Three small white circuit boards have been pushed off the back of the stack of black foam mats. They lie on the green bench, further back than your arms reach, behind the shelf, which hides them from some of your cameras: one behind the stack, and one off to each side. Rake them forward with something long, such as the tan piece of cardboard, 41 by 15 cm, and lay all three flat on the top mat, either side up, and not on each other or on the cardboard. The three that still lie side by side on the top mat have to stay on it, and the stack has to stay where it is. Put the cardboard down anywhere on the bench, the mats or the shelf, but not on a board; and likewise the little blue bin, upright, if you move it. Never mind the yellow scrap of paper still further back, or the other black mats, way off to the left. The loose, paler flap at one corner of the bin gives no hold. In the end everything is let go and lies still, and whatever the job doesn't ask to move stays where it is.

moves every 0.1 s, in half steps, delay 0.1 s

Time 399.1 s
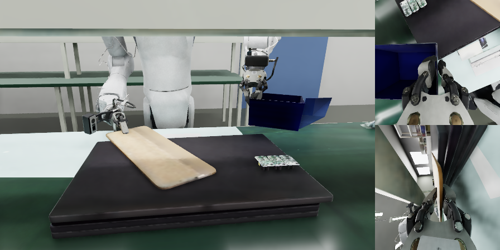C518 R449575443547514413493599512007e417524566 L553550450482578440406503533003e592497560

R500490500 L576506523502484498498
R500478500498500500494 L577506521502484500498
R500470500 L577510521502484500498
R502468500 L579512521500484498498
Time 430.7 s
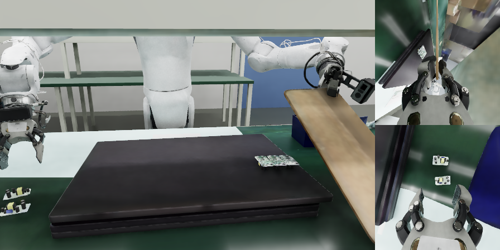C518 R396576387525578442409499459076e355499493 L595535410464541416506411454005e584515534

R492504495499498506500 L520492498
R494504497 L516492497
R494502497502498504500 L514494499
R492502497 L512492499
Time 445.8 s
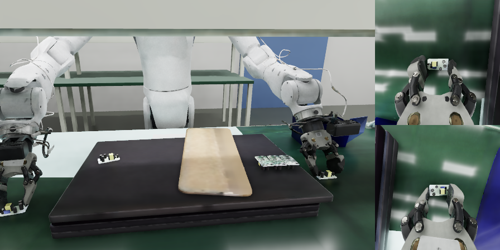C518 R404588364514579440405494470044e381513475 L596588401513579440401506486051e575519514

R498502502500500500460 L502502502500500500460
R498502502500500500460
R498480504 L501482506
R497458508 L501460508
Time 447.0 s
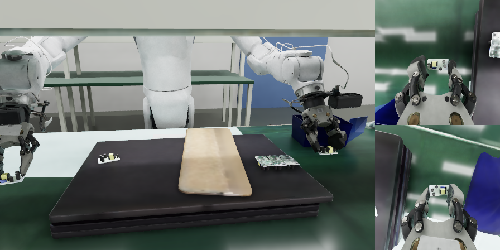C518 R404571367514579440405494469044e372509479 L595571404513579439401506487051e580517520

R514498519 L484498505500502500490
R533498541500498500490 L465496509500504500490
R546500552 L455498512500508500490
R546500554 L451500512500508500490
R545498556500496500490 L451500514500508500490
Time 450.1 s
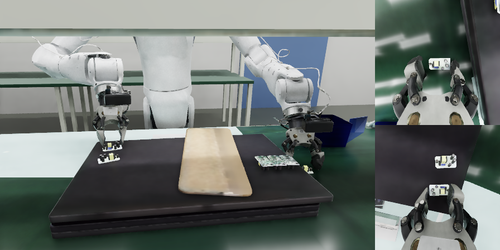C518 R445573416518579442408494462054e368518496 L584588409499579439401506510057e578519523

R500498498500500500506 L500500500500500500460
L500502502500500500460
L502502502500500500460
L502502502500500500460
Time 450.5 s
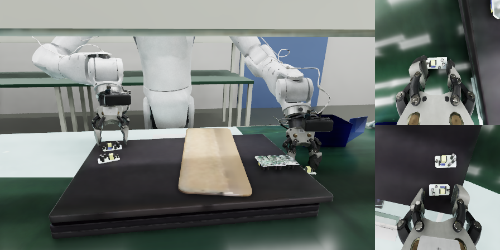C518 R445573416518579442408494462068e368518496 L584588408498578438401506510044e578519523

L500502502500500500460
R499482512494500497500
R496466526488500495500
R492452542485498493500
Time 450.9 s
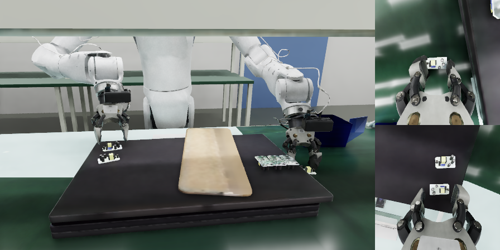C518 R445571417519577440407494463068e367518498 L584588408498578438401506510044e578519524

R492448547483498492500
R495464536488500497500e479492540
R495474530492500497500e487498537
R497472530490500495500
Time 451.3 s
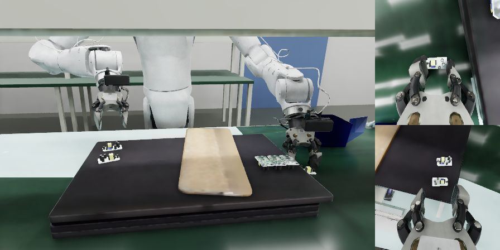C518 R444562424522570432407494463068e361514504 L584588408498578438401506510044e578519524

R496480520494498497500 L501482506
R497496510 L501460510
Re505510514 L503446506
Re507514517 L504448504
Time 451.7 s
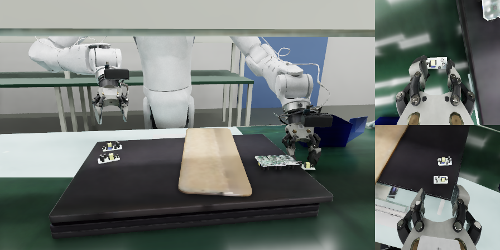C518 R443559427524568430408494462068e359514508 L584584410498579439401506510044e580518525

L504458504
L504466502
L502476502
L502480500
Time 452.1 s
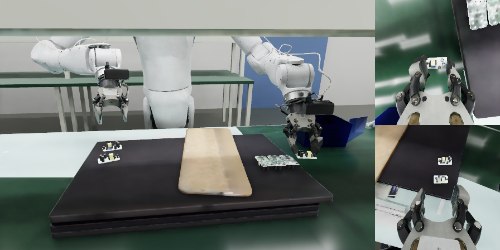C518 R444559427524568430408494462068e360515510 L584576411498579438401506510044e582517528

Re509512515 L502482502
Re511514517 L504480500
L504484500
L504484500e496504502
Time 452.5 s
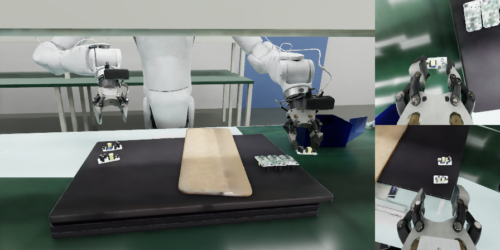C518 R443559427524568430408494462068e361516511 L584574412498579438401506510044e582516528

L502484500e496504502
L498484500
L498490500
Re507508509 L500496500
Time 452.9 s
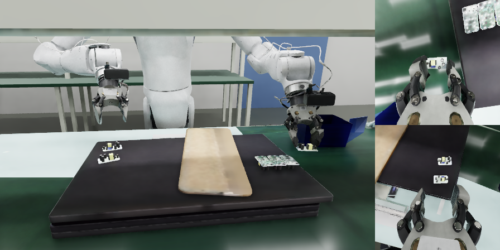C518 R443559427524568430408494462068e361516512 L584571412498579438401506510044e582517529

Re505508508 L502496498
L502496498
L502496498
L502496498
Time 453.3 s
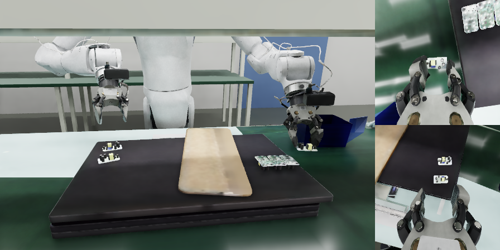C518 R443559427524568430408494462068e362517513 L584571412498579438401506510044e582517529

L502496498
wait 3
L474498502500502500490
L445496505
L423500509502506500490
L419502511502508500490
L421500511500506500490
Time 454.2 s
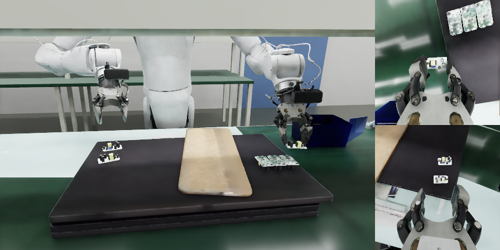C518 R443559427524568430408494462068e362517513 L575570413498579438401507512044e580518530

L419500511500506502490
L419502511502508502490
L421504511502506502490
L441518511
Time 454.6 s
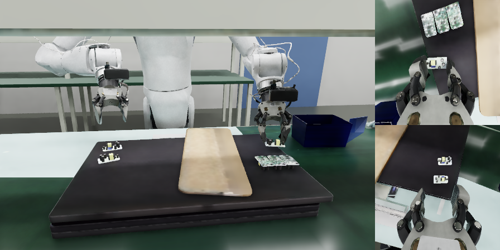C518 R443559427524568430408494462068e362517513 L560569414495579438401506515044e577520530

L457532508
L479526508502502500526
L489514507502502500526
L498504502500500500523e492506503
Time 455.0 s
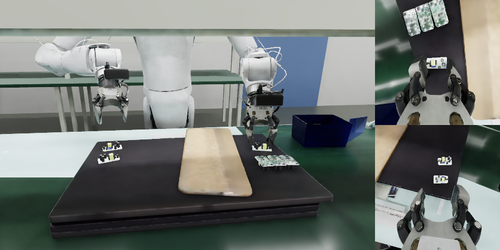C518 R443559427524568430408494462068e362517513 L553573416494579438402506517054e575522531

L498504502500500500506e492506503
L498504502
L498504504
L498504502
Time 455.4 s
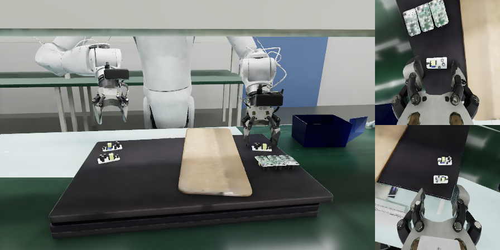C518 R443559427524568430408494462068e362517513 L553573416494578438402506517068e574523531

L499486516494500499500
L498468528488502501500
L498450542484502503500
L500440550482500504500
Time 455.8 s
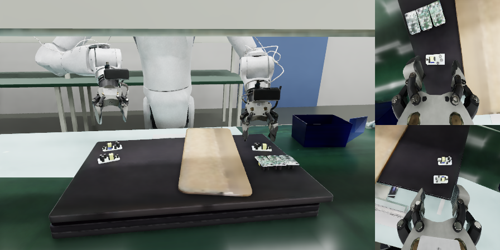C518 R443559427524568430408494462068e362517513 L552569419493575434402506517068e575522537

L500448546484500503500
L501460538486500501500
L500480520492500501500
L501494508
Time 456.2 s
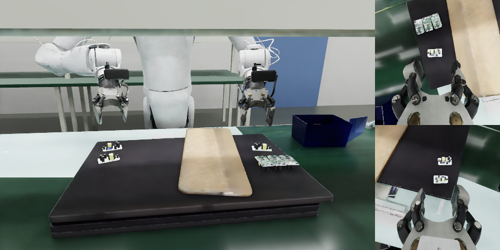C518 R443559427524568430408494462068e362517513 L552559427491567426402506517068e578519549

hold
hold
hold
hold
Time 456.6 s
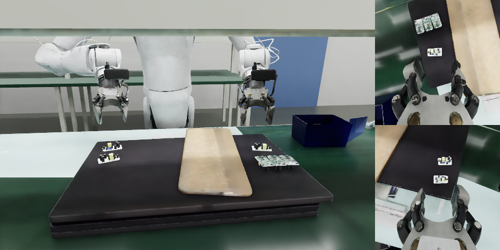C518 R443559427524568430408494462068e362517513 L552559427491567426402505517068e578518550

hold
hold
hold
hold
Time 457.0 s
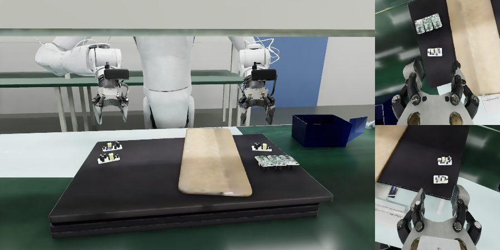C518 R443559427524568430408494462068e362517513 L552559427491567426402506517068e578518550

hold
hold
hold
hold
